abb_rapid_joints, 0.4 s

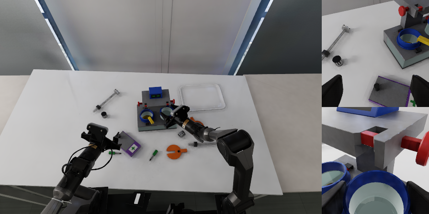R joints 29 116 -50 -25 -48 13, 428 -16 111, 69 67 -26, 70 -72 -1, 70. L joints -15 43 -23 5 17 -5, 248 240 205, 84 -16 -52, -25 -96 -11, 81. Camera -107 9 960, 55 1 -84, 4 -100 1
T_ROB_R: MoveAbsJ [28.5,116.0,-50.3,-24.9,-48.1,13.5], vmax, fine, tool0;
T_ROB_R: g_MoveTo 69.7;
T_ROB_L: MoveAbsJ [-15.4,42.6,-22.6,4.8,17.1,-5.5], vmax, fine, tool0;
T_ROB_L: g_MoveTo 80.6;

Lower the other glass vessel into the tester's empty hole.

T_ROB_R: MoveAbsJ [28.6,116.5,-50.6,-25.2,-47.1,14.0], vmax, fine, tool0;
T_ROB_R: g_MoveTo 57.8;
T_ROB_L: g_MoveTo 81.2;
